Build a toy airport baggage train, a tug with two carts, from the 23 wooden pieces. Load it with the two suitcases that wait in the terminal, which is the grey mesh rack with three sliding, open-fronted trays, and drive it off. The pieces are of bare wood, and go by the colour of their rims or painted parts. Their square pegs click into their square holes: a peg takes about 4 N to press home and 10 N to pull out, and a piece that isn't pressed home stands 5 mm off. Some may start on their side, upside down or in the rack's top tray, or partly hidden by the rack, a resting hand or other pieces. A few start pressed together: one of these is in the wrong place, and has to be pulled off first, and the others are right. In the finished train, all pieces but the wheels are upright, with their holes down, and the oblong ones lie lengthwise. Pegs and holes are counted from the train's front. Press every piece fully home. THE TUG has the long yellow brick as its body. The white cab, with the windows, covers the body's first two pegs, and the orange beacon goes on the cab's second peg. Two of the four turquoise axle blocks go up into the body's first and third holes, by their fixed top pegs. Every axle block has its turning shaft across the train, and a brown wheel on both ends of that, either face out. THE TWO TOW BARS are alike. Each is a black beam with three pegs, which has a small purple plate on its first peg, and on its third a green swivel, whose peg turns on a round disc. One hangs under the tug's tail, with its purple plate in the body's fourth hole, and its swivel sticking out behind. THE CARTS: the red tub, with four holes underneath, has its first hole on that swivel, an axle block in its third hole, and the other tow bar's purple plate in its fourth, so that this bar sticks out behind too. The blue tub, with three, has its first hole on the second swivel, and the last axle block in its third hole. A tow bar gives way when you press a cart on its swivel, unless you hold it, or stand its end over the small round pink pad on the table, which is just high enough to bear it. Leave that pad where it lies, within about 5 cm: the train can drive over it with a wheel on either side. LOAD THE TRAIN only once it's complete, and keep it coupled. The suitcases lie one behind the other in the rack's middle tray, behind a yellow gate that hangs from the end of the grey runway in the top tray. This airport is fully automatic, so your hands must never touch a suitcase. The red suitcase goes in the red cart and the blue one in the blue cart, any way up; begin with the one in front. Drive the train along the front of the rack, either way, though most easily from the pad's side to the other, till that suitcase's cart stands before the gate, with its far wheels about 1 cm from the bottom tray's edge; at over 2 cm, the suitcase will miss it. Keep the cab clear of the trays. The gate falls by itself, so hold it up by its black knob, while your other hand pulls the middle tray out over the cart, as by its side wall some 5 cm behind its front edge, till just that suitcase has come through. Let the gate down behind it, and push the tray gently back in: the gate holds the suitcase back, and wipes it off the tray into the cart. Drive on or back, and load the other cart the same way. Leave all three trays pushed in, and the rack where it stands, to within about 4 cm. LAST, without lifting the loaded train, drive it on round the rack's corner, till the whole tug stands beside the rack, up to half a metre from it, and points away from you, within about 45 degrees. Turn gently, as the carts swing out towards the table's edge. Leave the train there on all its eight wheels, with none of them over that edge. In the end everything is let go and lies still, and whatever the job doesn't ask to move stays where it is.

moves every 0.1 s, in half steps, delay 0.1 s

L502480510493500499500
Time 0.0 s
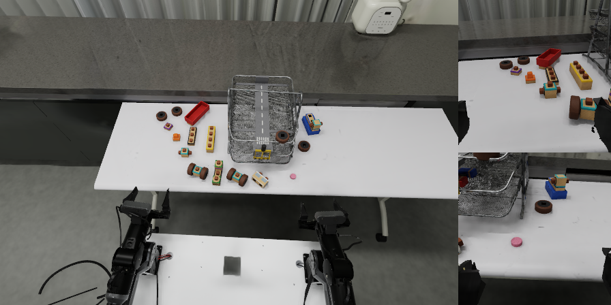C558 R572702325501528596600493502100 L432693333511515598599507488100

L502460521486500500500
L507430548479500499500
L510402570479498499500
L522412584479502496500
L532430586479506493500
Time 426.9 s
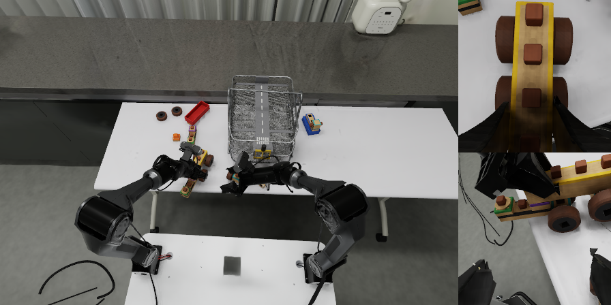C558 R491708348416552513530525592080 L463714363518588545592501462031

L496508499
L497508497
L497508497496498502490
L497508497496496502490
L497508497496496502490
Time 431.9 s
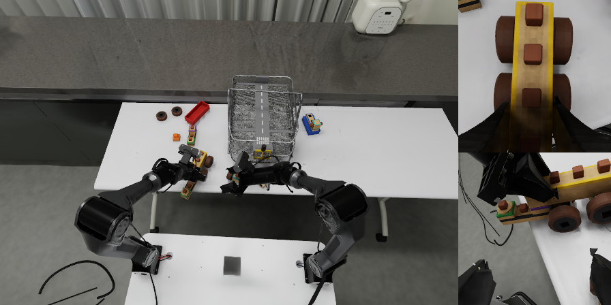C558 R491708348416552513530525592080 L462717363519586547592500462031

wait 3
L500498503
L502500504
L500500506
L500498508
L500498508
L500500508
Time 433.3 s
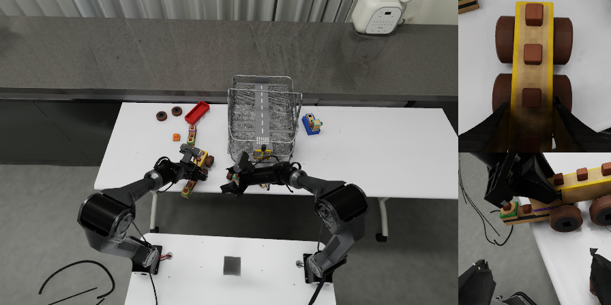C558 R491708348416552513530525592080 L463718364519587546592501461031

L500500506
L500500506
hold
hold
hold
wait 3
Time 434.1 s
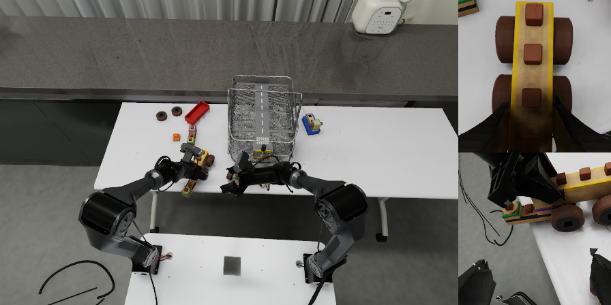C558 R491708348416552513530525592080 L463718365519586547592501461031

hold
hold
L501502499
L501504499
L501508499
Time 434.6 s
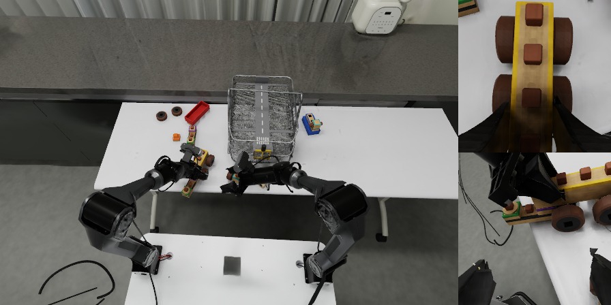C558 R491708348416552513530525592080 L463718365519586547592500461031

L500510497
L494526480492502506490
L486542465483502509490
L482552455478502512490
L478558448473502513490
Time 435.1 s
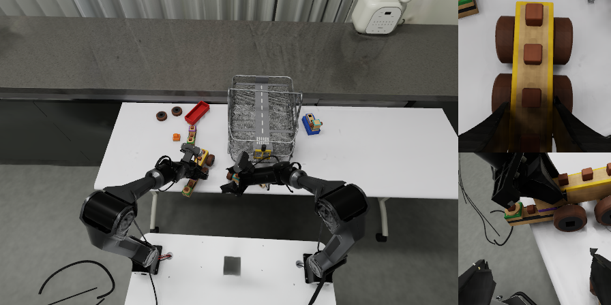C558 R491708348416552513530525592080 L463719365519586547592500461031

L476554450474500516490
L472558446472500520490
L473556444469498515490
L475556445466500512490
L475556445469502509490
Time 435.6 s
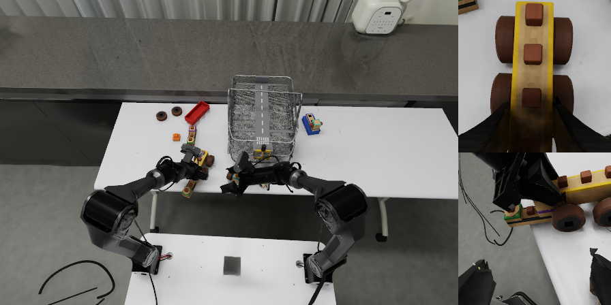C558 R491708348416552513530525592080 L463719365519587546592501461031

L477556445473502505490
L477558443476500510490
L477558443481498515490
L482540461485496510490
L488520478489498506490
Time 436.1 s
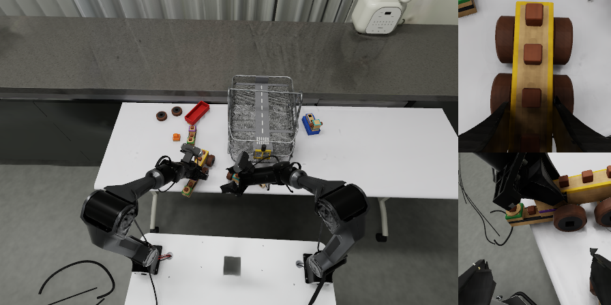C558 R491708348416552513530525592080 L463719365520586547592501460031

L493508487492500503490
L498496496499500501490
L500498494
L498500493
L497500494
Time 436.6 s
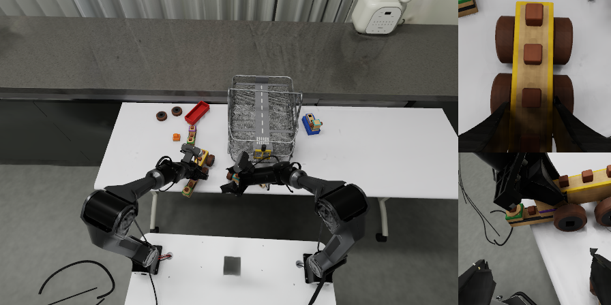C558 R491708348416552513530525592080 L463719365520586547592500461031

L497500494
L497500494
L497500494
L497498494
L497500494
L497500494
L497500494
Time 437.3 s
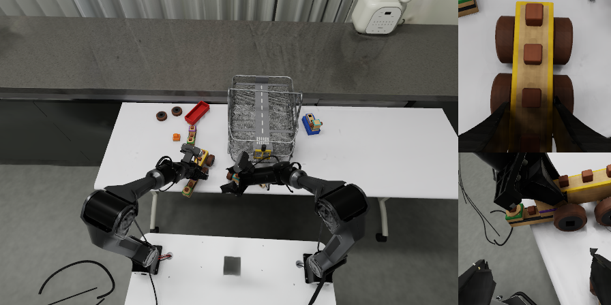C558 R491708348416552513530525592080 L463719365519586547592501461031

L497500494
L498500493
L497500494
L498500496
hold
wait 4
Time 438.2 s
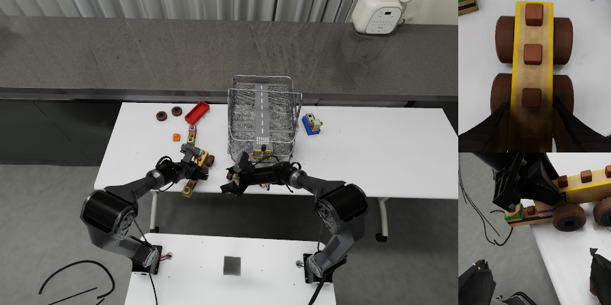C558 R491708348416552513530525592080 L463719365519586547592501461031

hold
hold
hold
L500486500
L500472500
L499452499
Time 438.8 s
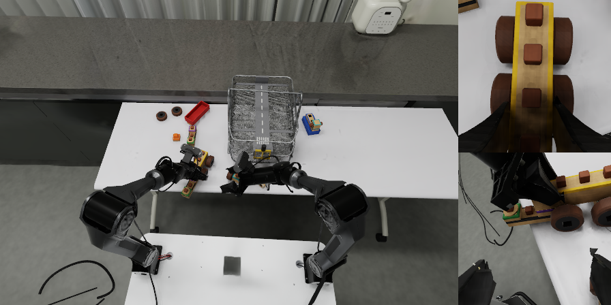C558 R491708348416552513530525592080 L462719364518587546592501461031

L499434504503498497490
L480428498504484496490
L461434485504470496490
L443452493503458497490
L432470507501454499490
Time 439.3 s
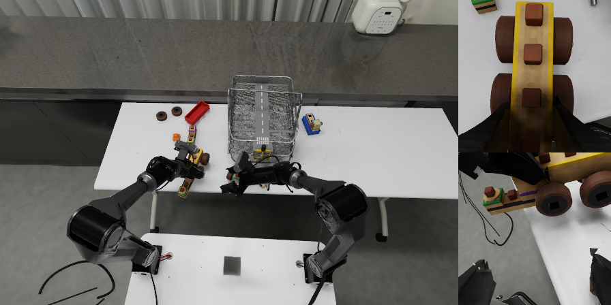C558 R491708348416552513530525592080 L459708361514587547595500470031

L430486522501452499490
L429492531501452499490
L430492538504452498490
L432494543503454500490
L432498543500454500490
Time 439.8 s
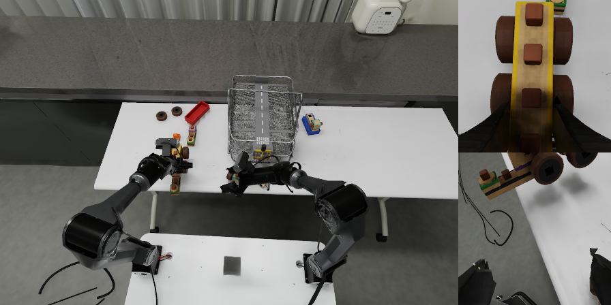C558 R491708348416552513530525592080 L444706364499587549600499504031

L430500541499454501490
L429500540499454501490
L427500539500454503490
L427498539500454503490
L425496539500452503490
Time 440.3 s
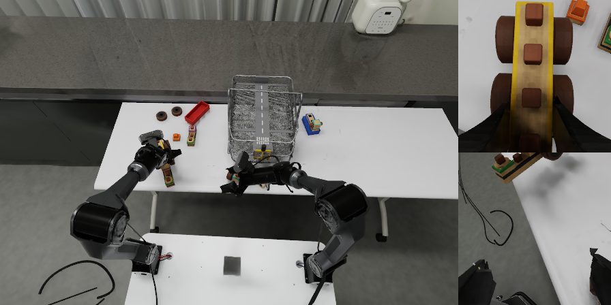C558 R491708348416552513530525592080 L431706371484587546593498536031

L423496537500452503490
L422496536500452503490
L429500543499458504490
L439504547499466504490
L449504545499472504490
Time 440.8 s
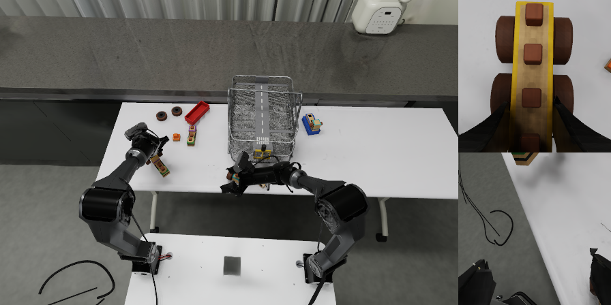C558 R491708348416552513530525592080 L418706379471587539577496564031

L460502534499480504490
L464500526497484506490
L469500521499488507490
L471498519499490507490
L474496516499492507490
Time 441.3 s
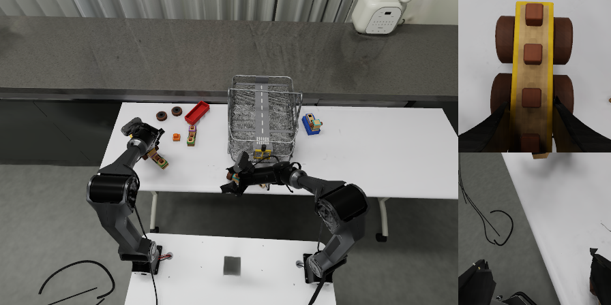C558 R491708348416552513530525592080 L413709386468588535568496574031

L473494513499492507490
L473494513499492507490
L475494512499492507490
L475492509499494507490
L478490506499496507490
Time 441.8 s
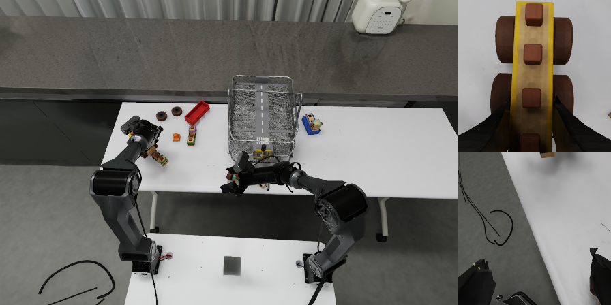C558 R491708348416552513530525592080 L412710389466588533564495577031

L479488502500498508490
L482486499500498508490
L483486498499498507490
L484486499499500507490
L486486498499500507490
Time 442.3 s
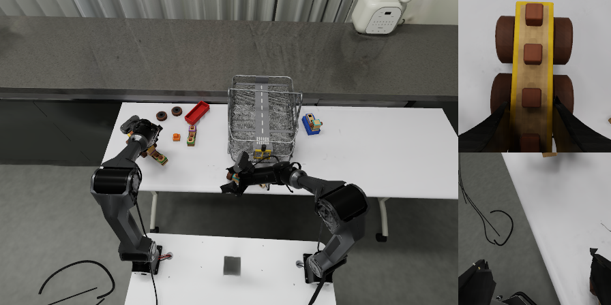C558 R491708348416552513530525592080 L411711390466588533563495578031

L486486498499500507490
L484486499499500507490
L484486499499500507490
L486486498499500507490
L484486496499500507490
L486486498499500507490
L484486499499500507490
L486486498499500507490
L486486498499500507490
L486486498499500507490
L486486498499500507490
L484486499499500507490
L486488498499500507490
L490490499
L493492499
L493492499
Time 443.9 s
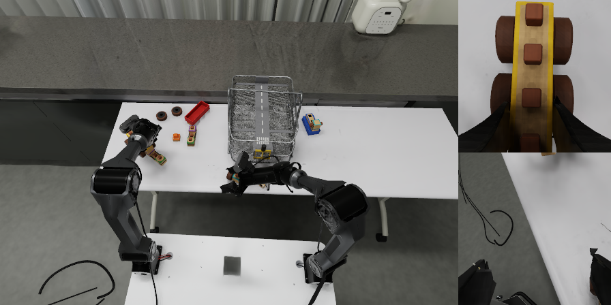C558 R491708348416552513530525592080 L410710390464587533563497578031

L493492499
L493492499
L493492499
L493498499
L493506499499500504490
L493518496
L494528494497498503490
L497528494
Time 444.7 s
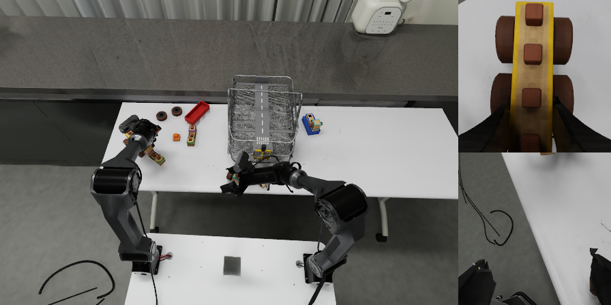C558 R491708348416552513530525592080 L409710389462587532563499578031

L500528497496500502490
L501526499
L503526500
L503524497
L503524497497502500490
